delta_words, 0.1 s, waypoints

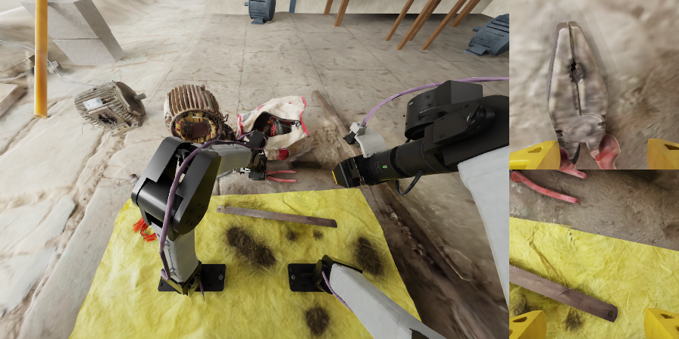R 250 327 189, -9 93 36, 96 -1 26, 53. L 37 564 339, 32 91 27, 8 -31 95, 45. Camera 582, 0 85 52, 100 0 0

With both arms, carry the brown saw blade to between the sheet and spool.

R down 50 near 20 tipnear 1 ccw 24 tipright 4 close 1 L left 20 up 40 near 50 tipnear 2 tipleft 2 open 1
